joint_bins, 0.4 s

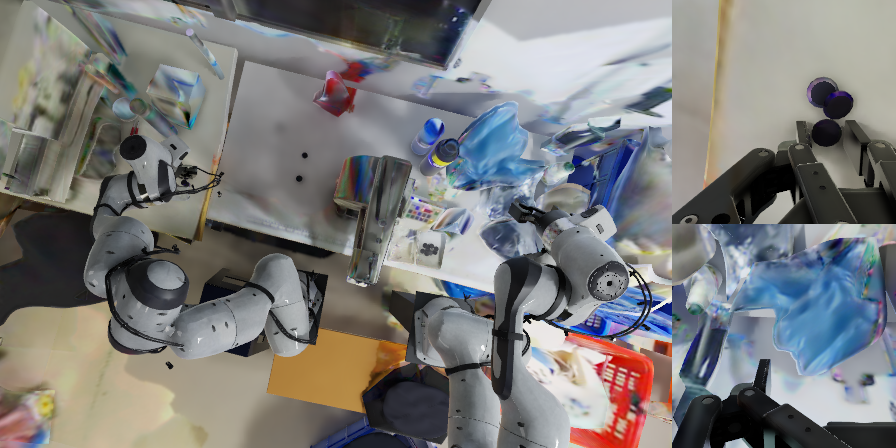R joints -6 -63 -7 -160 -1 127 -12, 351 -313 359, 49 0 -87, 0 100 0, 88. L joints -67 -37 122 -128 48 138 9, 315 675 13, -1 -1 -100, -17 98 0, 30. Camera 145 144 1326, 8 1 -100, 18 -98 0

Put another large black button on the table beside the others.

128 128 128 128 128 128 128 255 130 129 126 127 128 129 128 0
